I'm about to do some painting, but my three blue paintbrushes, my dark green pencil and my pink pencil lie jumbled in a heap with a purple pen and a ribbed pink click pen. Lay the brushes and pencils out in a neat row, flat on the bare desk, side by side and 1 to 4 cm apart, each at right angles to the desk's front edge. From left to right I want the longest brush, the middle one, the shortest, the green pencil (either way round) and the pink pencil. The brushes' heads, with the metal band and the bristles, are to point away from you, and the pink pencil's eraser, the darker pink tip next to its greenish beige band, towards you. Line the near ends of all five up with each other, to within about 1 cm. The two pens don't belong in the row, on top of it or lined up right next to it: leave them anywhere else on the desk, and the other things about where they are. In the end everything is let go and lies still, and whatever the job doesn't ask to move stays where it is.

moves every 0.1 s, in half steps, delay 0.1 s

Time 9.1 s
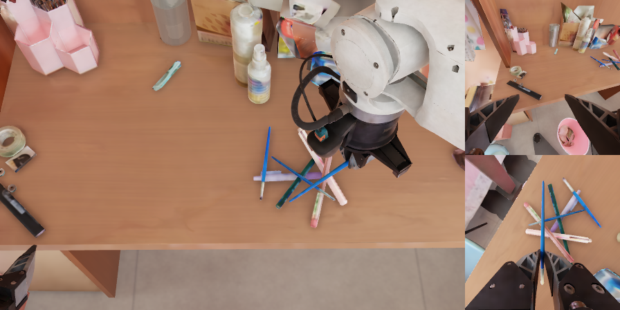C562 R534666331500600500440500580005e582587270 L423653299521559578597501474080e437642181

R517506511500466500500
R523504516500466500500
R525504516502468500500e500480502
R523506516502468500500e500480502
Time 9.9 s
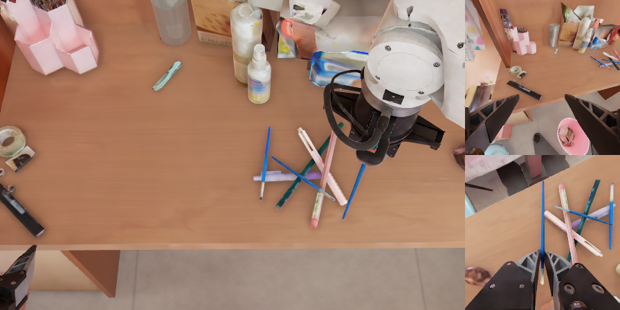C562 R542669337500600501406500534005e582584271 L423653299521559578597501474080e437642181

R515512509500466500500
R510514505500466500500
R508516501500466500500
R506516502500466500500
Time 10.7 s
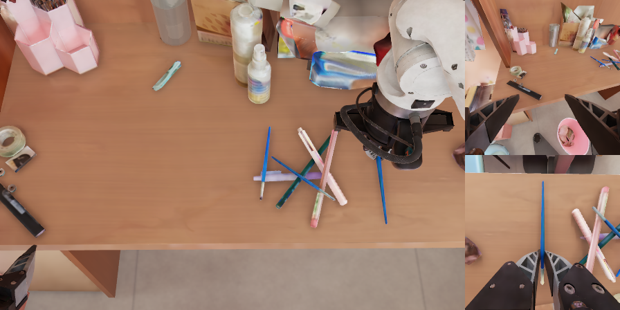C562 R544674338500600501400500502005e582586271 L423653299521559578597501474080e437642181

R498510500e492490505
R502504504
R498506504
R502508502
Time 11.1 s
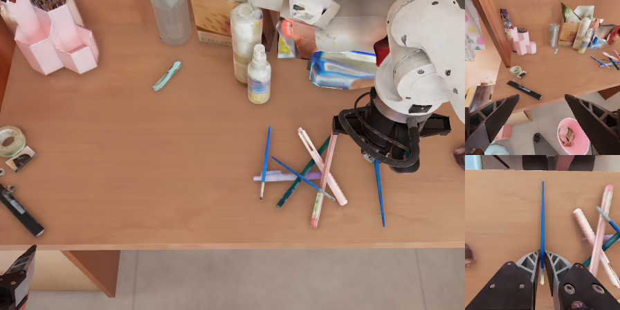C562 R544676338500600502400500502005e581585271 L423653299521559578597501474080e437642181

R500508498498500500514
R500506498498500500512
R500504498500500500506
R500504498e498492502
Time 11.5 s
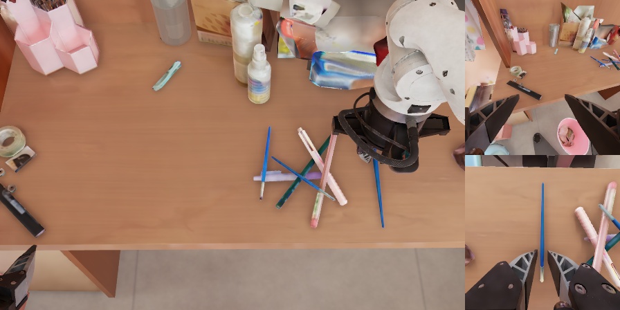C562 R544676338500600501400500502016e581585271 L423653299521559578597501474080e437642181

Re498492502
hold
hold
hold
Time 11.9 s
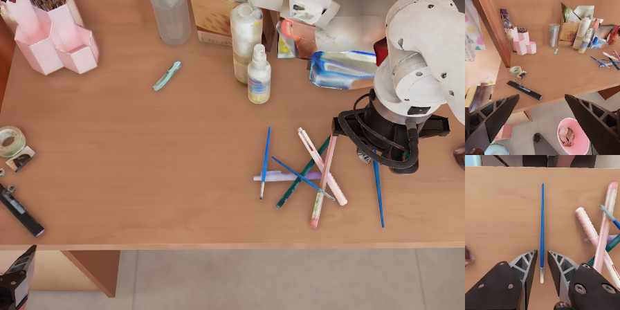C562 R544677338500600501400500502016e581584271 L423653299521559578597501474080e437642181

hold
R500484500
R500468500
R488456497500518500500
R473456490500534500500
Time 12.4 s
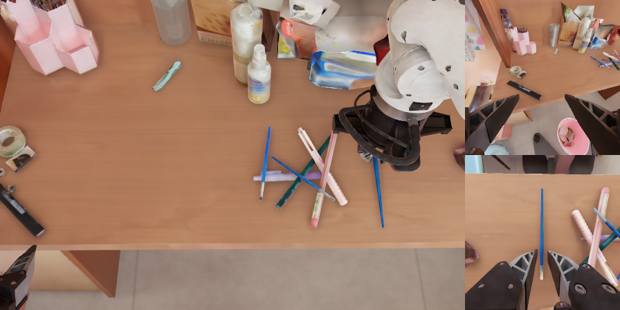C562 R543672337500600500400500509016e581582271 L423653299521559578597501474080e437642181

R455460481502532500500
R442466476502528500500
R446472476500522500500
R448482478500520502500
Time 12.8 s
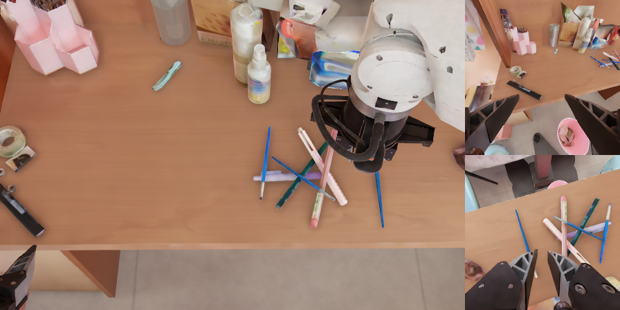C562 R534666332501600500405501532016e580579272 L423653299521559578597501474080e437642181

R450490480500522502500
R456494481500518500500
R467496486500512500500
R473498488500514500500
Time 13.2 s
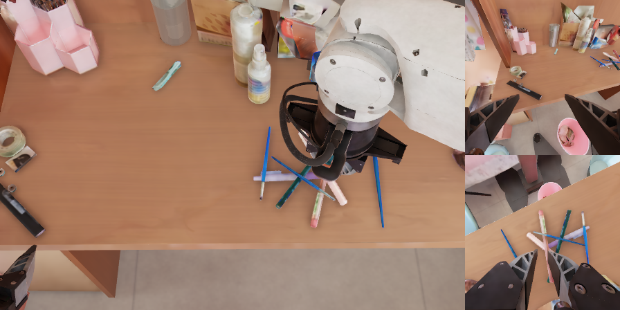C562 R526665329501600500411500545016e578579273 L423653299521559578597501474080e437642181

R477498490500516500500
R479500490500514502500
R481500493500512502500e490486505
R485500493500508500500e488482505
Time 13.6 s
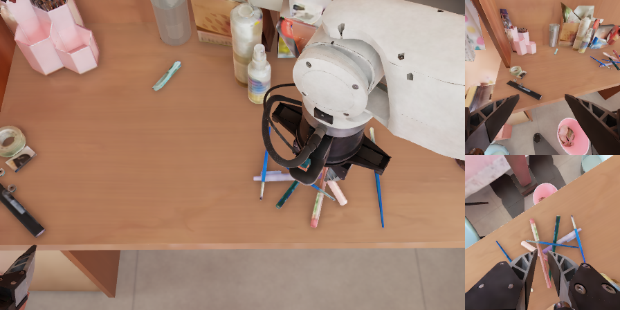C562 R522666326500600499417500555016e577578274 L423653299521559578597501474080e437642181

R490494499502506498500
R488494499502514500500
R488498497500522500500
R488500495500524502500
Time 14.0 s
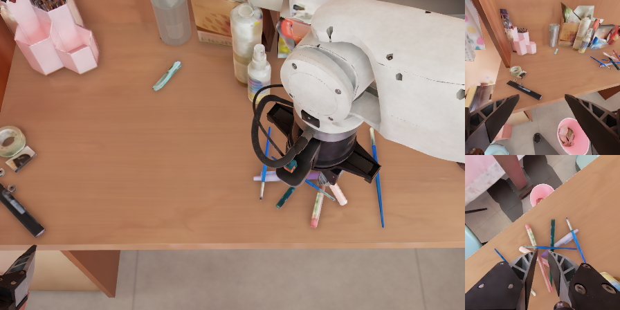C562 R520665326501600500423501564016e575577274 L423653299521559578597501474080e437642181

R492502499500514502500
R496500498500546500500
R498498500500588500500
R498500500500596500500
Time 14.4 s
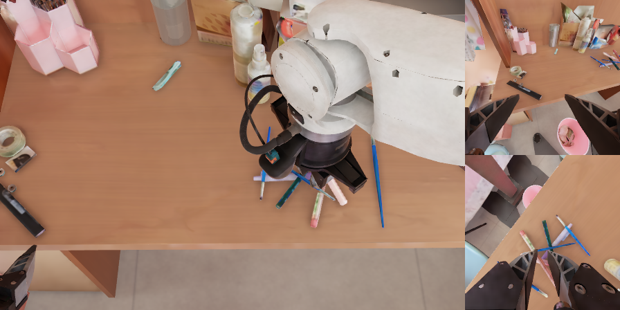C562 R519665325500600500454500589016e575579274 L423653299521559578597501474080e437642181

R498502500500596500500
R498502500500596500500
R498504500500596502500
R500506498500598502500
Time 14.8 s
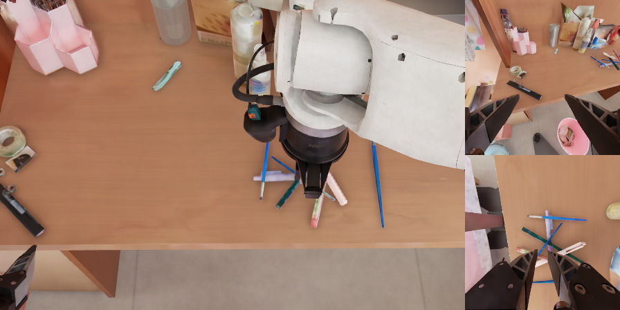C562 R517667324497600498521503598016e573578275 L423653299521559578597501474080e437642181

R513492509502620494500e428356509
R523482518503606490500e438378505
R540482519503590486500e450402502
R547482519503570484500e462422499
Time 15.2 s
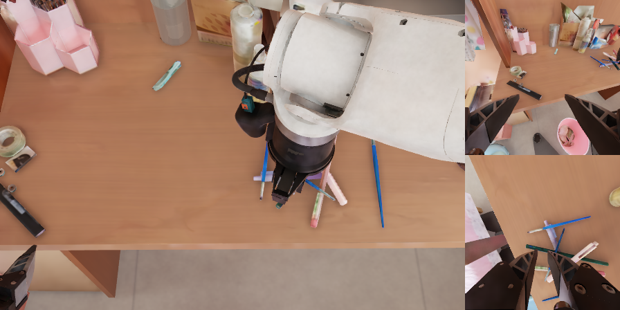C562 R514668323493600498546505588016e569570276 L423653299521559578597501474080e437642181

R543482517503550484500e472444498
R529484514503526488500e484466497
R509486511504504496500
R502494506
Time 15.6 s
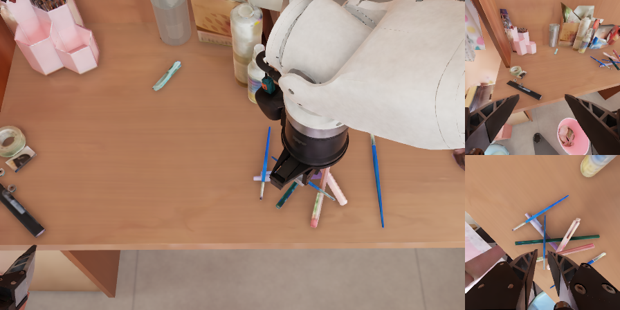C562 R519666325499600499565501576016e565563276 L423653299521559578597501474080e437642181

R504496504
R504498504
R504498504
R502498504
hold
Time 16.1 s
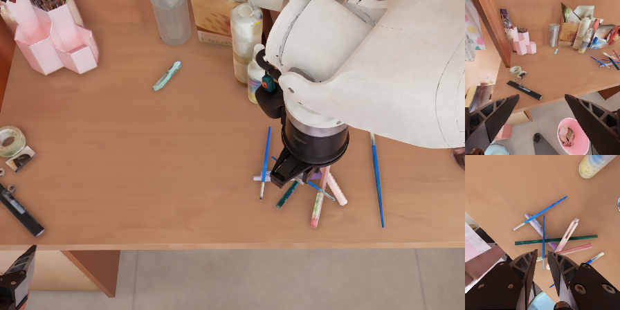C562 R519665325500600499565501576016e564563276 L423653299521559578597501474080e437642181

hold
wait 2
R502518500498500496500
R504538500496500494500
R500540494
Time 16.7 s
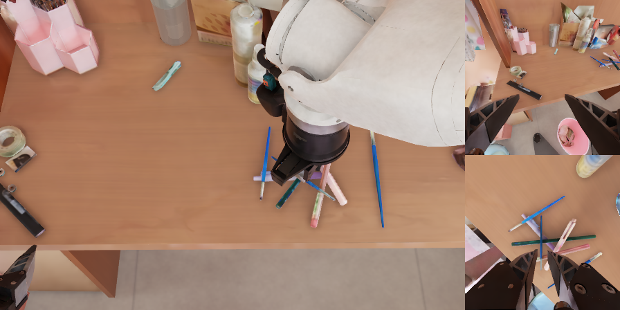C562 R520668326502600499565500576016e563563276 L423653299521559578597501474080e437642181

R497532492e472498504
R500520496e470484502
R498504502
R494498502
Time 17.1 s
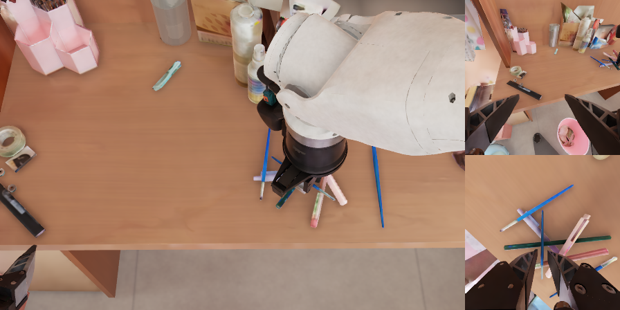C562 R520673325502600498565500576016e558564277 L423653299521559578597501474080e437642181

R498500500
R500500500500498500489e478482498
R498500500500498500489e478482498
R496494502
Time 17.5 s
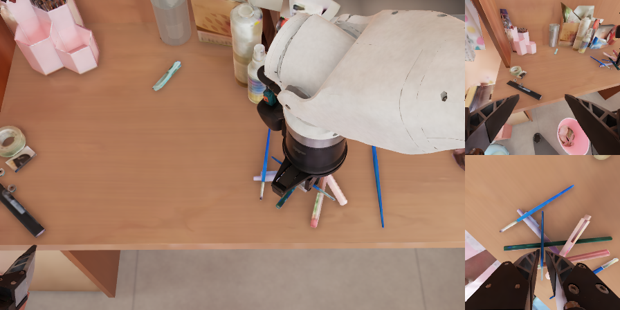C562 R520673325502600498564500577004e556563277 L423653299521559578597501474080e437642181

hold
R504502498
R502502498
R498492498
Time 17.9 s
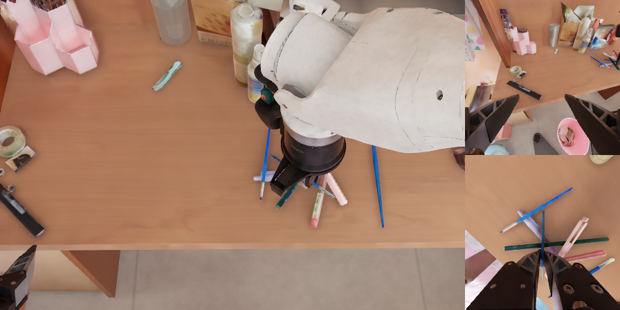C562 R520673325502600498564500577004e556562277 L423653299521559578597501474080e437642181

R498486500
R500474500502500502500
R500468498e485454487
R500466502504502504500e479450486
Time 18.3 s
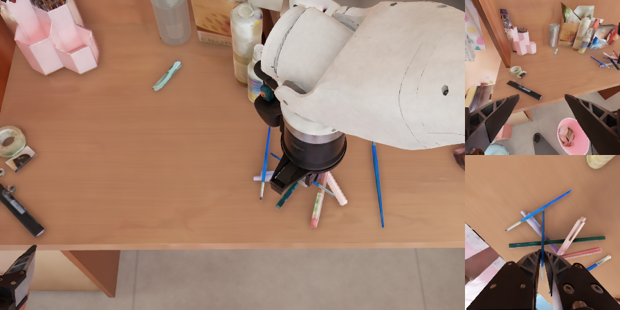C562 R520669325500600497565502576004e555558276 L423653299521559578597501474080e437642181

R500464506506500502500
R500478504
R502492502
hold
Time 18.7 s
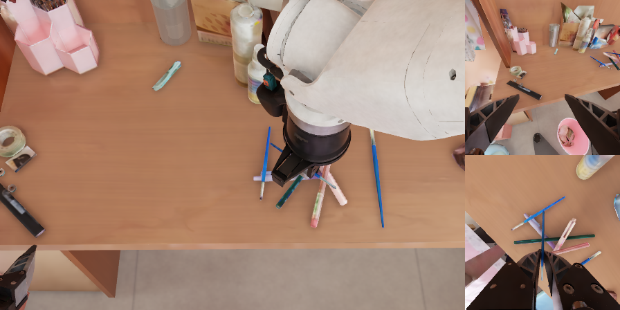C562 R520665325500600500565500576004e554553274 L423653299521559578597501474080e437642181

hold
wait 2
R502500500500460500500
R502500500500422500500
R502500498500410498500
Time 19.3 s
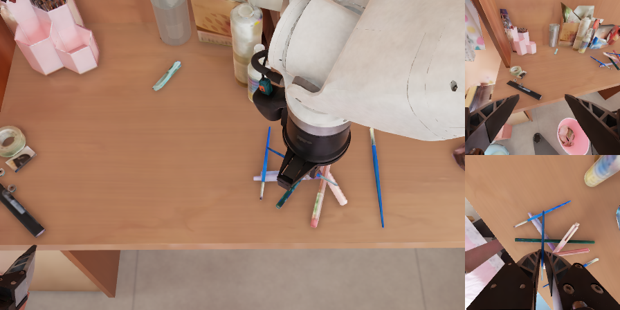C562 R520665326499600500540500592004e553552274 L423653299521559578597501474080e437642181

R502500498500410498500
R500498498500410498500
R502498500500412498500e506500500
R500498500500412498500e514504501
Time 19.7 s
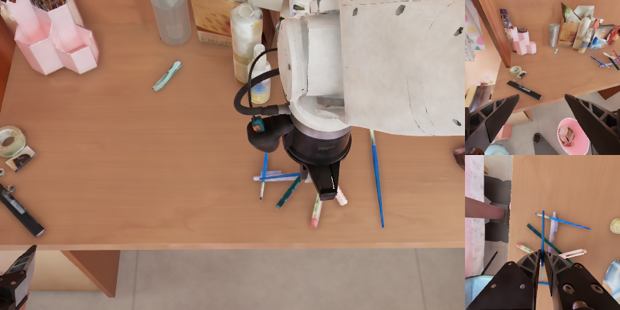C562 R520664326500600500472500596004e551550273 L423653299521559578597501474080e437642181

R500502496498412500500
R516506495498434500500
R530508500500456498500
R550508504502464498500
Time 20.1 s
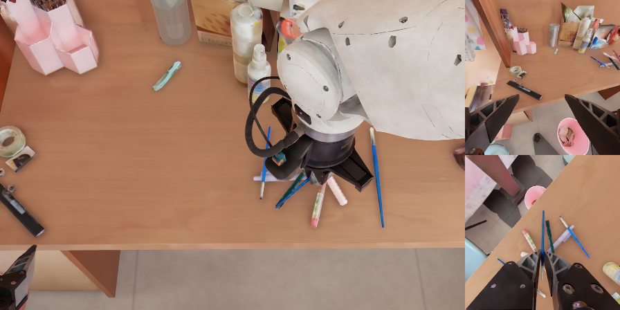C562 R522665325500600500428500570004e554550273 L423653299521559578597501474080e437642181

R567508505502464500500e550504496
R548504504500480500500e544506497
R546506501498482502500
R558510502500468500500
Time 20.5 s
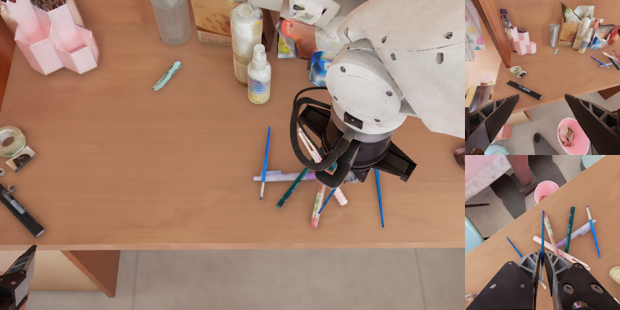C562 R534667326500600500413500549004e561550272 L423653299521559578597501474080e437642181

R550508502500480498500
R546508503500480500500
R559510506500468500500
R552508502500480498500e538512495
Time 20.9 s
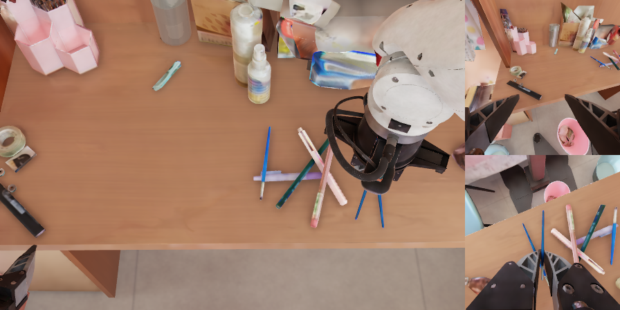C562 R544668327500600500406500533004e566551272 L423653299521559578597501474080e437642181

R542508503500482500500e538514495
R540512501500474502500
R542514503500478500500
R532516502500474500500
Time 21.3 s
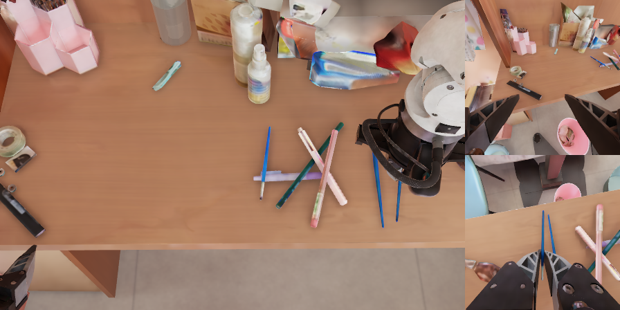C562 R552670328500600501401500517004e572553271 L423653299521559578597501474080e437642181

R524518500500468500500
R516514499500480500500
R506512500
R500514500
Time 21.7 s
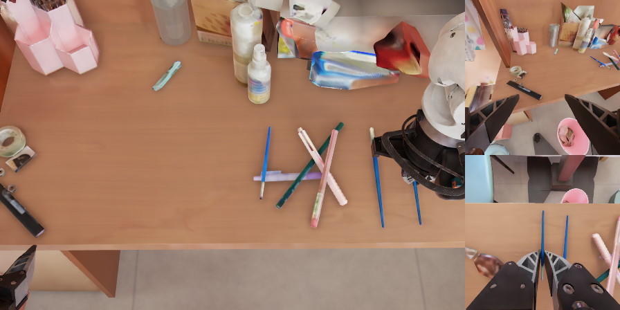C562 R555672328500600501400500502004e574555270 L423653299521559578597501474080e437642181

R500516500
R500514500
R500510502
R498510502
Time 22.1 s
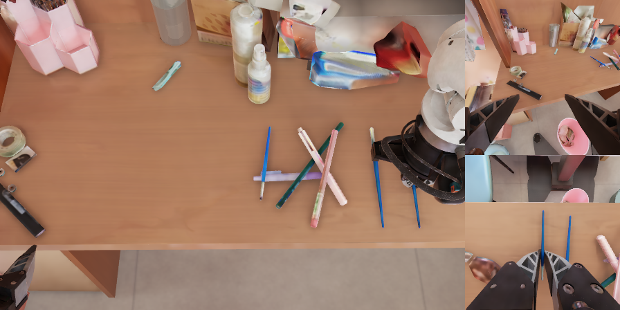C562 R555675327500600501400500502004e574557271 L423653299521559578597501474080e437642181

R498512500
R498510500
R498506502500500500511
R498504502500500500511
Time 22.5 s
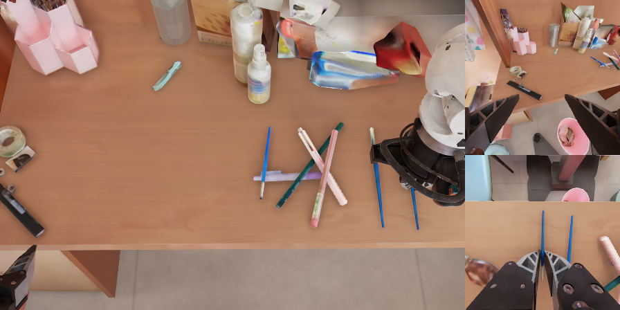C562 R555676328500600501400500502008e574558271 L423653299521559578597501474080e437642181

R498502500500500500507
hold
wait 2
R498486500
R500470500
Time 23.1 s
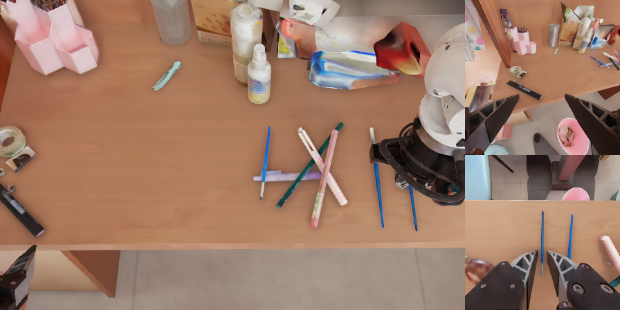C562 R555676327500600501400500502014e574557271 L423653299521559578597501474080e437642181

R486466501500504500506
R474472498500512498506
R451480494500512498500
R435482491500510500500
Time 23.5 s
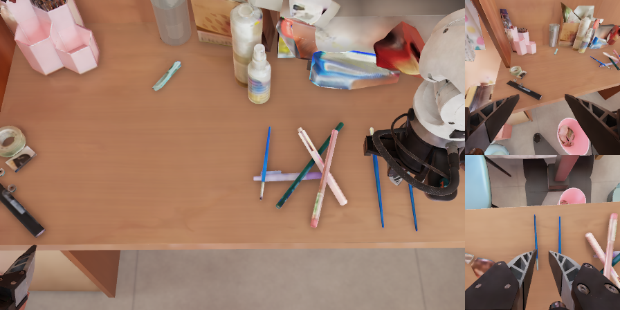C562 R550671326500600500401500510020e572554271 L423653299521559578597501474080e437642181

R447486492
R447486492500504500500
R441488492500510500500e484498503
R447490492500506500500e488500503
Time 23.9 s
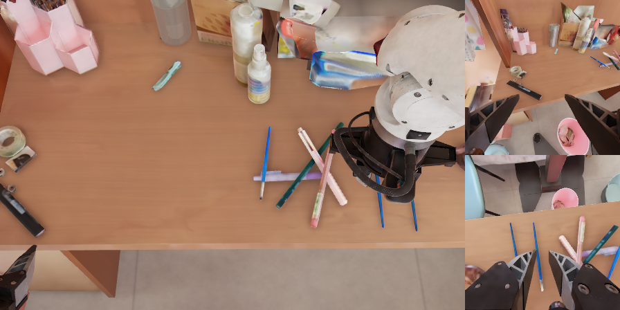C562 R538668325500600500401500516020e567552272 L423653299521559578597501474080e437642181

R457496489500506500500
R463496491500506498500
R463494493500504500500
R472494496
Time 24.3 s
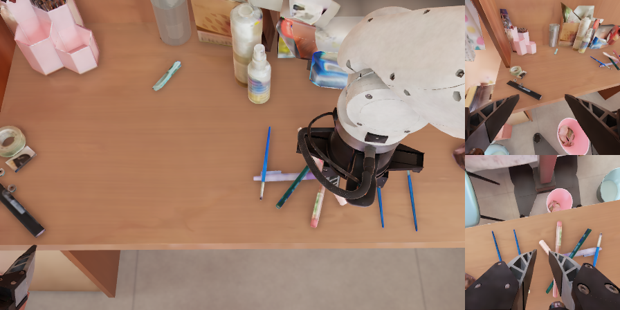C562 R530667323500600500402500521020e564551272 L423653299521559578597501474080e437642181

R478496496500502498500
R484496497
R486496499500502500500e500504502
R490496501500506500500e504504502
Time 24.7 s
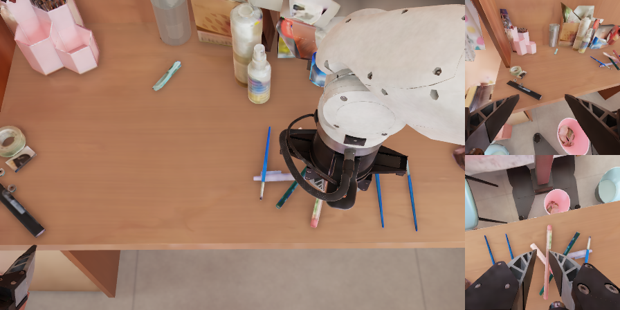C562 R526666322501600500402501522020e561551273 L423653299521559578597501474080e437642181

R492498499500506500500
R492498499500504500500
R490496497500504500500
R492496499500504500500
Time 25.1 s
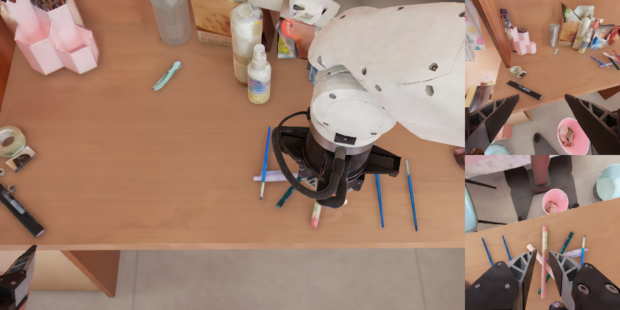C562 R524666322500600500404500526020e561551273 L423653299521559578597501474080e437642181

R496498498
hold
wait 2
R500510504514500495500
R501522508527500492500
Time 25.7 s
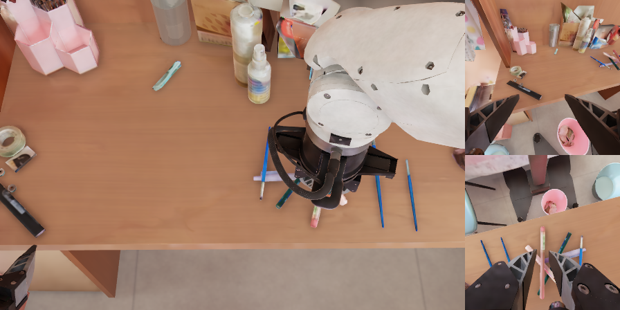C562 R523666323501600505404500528020e561551273 L423653299521559578597501474080e437642181

R502530500529498492500
R504530500529498490500
R502526498516498493500
R500524496e503518508
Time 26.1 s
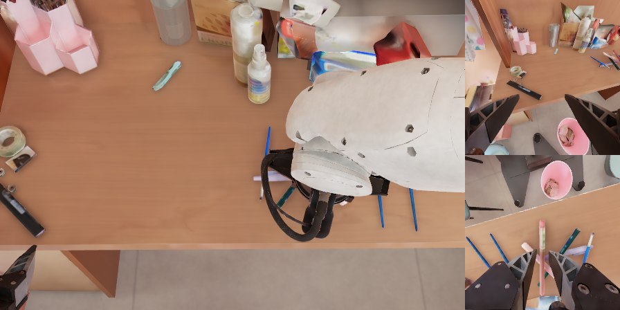C562 R523672324507597524404500527020e559551273 L423653299521559578597501474080e437642181

R504516502e508518505
R504512502
R502504502
hold
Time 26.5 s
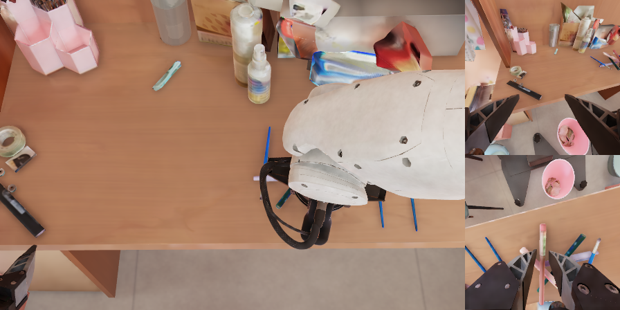C562 R524674324507597523404501527020e559553274 L423653299521559578597501474080e437642181

R500500500500500500487
R500500500500500500487
R502500502500500500494
hold
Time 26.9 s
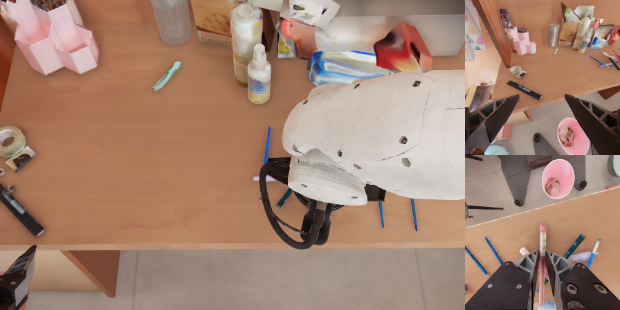C562 R523674324507597523404500527008e559552274 L423653299521559578597501474080e437642181

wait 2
R500494500
R500486498
R500472500488500505500
R498466502473500508500
R501462514471504510500
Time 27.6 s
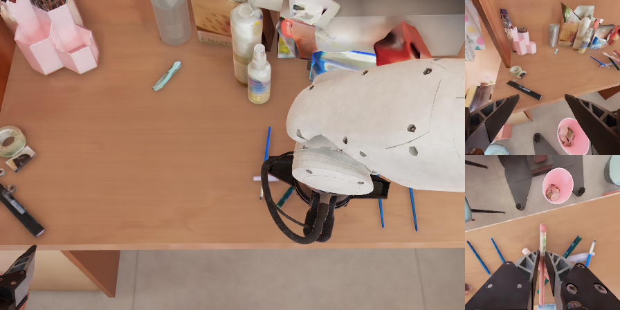C562 R524670323505599512403501526008e560552273 L423653299521559578597501474080e437642181

R501468512473502510500
R503486508484502505500
R500498506
R498502498
